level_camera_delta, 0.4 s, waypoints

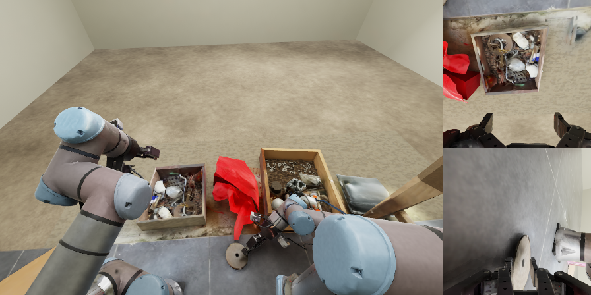R 91 886 230, -70 57 -43, -48 -82 -30, 30. L -293 499 435, 1 88 48, -100 0 1, 87. Camera 922, -1 72 69, 100 2 0

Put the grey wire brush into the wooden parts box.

R525498515500500500506
